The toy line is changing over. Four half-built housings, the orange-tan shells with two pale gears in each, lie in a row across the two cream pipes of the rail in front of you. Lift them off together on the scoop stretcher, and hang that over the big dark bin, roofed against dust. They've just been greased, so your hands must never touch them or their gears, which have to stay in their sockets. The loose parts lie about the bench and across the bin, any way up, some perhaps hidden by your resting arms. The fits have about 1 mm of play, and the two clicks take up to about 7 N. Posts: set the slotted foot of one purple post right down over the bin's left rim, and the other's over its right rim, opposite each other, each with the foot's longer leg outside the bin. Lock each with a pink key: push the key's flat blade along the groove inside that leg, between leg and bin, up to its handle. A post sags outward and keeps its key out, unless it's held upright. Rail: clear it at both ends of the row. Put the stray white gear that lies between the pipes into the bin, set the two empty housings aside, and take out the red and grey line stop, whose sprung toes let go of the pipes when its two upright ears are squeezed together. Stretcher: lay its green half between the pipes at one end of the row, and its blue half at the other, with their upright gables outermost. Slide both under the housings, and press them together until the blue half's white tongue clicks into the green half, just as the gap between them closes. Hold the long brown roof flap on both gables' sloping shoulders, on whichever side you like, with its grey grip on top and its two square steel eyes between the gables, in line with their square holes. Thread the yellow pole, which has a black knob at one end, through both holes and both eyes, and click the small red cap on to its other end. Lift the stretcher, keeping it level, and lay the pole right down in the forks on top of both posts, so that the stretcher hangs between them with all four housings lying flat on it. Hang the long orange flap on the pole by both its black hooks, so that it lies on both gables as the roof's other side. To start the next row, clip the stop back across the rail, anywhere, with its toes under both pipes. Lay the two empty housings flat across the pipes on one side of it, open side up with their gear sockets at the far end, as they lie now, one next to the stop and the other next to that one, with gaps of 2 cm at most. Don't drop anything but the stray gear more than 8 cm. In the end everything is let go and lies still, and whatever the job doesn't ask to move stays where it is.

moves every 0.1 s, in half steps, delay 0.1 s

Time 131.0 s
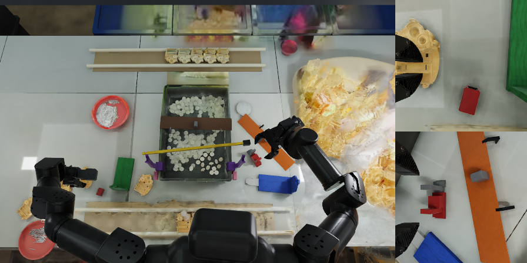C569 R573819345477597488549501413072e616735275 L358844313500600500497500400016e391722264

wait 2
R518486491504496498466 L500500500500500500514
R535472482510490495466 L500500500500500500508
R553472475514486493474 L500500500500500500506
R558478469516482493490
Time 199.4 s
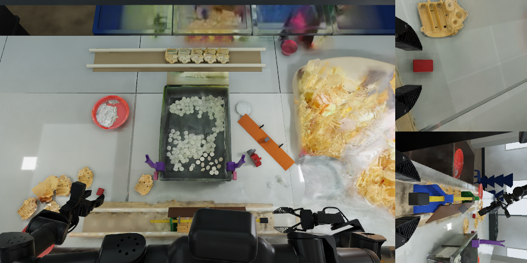C569 R579819265403525499500501600053e628742233 L379834296515587548596500471053e379702232

R484508499 L499516510
R470512500 L499530518
R468510502 L503530514498500502500
R474506501 L502526506
R478506501 L502522504
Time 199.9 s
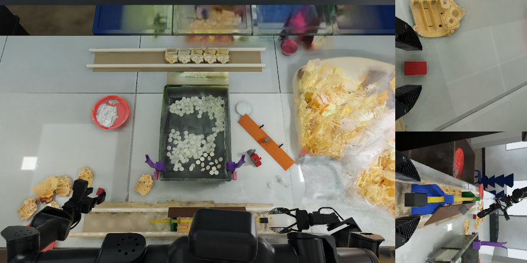C569 R574821265403526499500501600053e627742233 L379838300514586548596501471053e380706235

R480504501 L504520504
R482502503 L500516502
R486502501 L500514500
R488502501 L502512500
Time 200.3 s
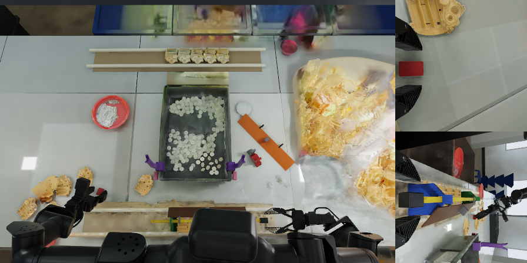C569 R571822265403525499500501600053e627743233 L379842302514587548596501471053e380708238

R488502501 L502512500
R488502503e499500488 L502510500
R490502503e499502488 L502510500
R494500504 L500508498
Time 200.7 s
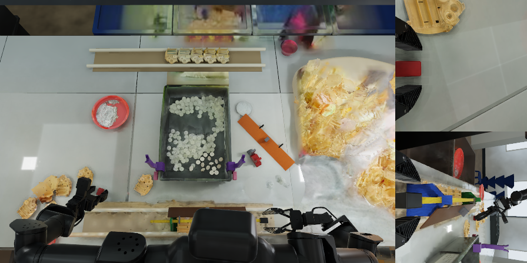C569 R569823265403526499499502600053e627743233 L380844303514587548596501471053e381710240

L500504496
L500502494
L502502494
L500502494
L500502494
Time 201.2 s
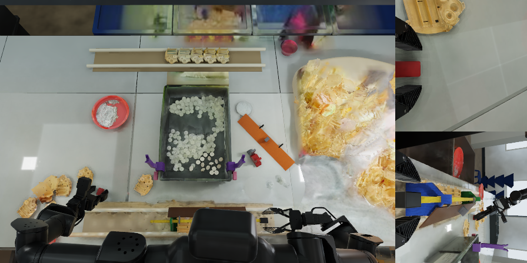C569 R568823265403525499499501600053e627743232 L379844303514587548596501471053e381710240

hold
hold
hold
R500500500500500498460 L500500500500500500460
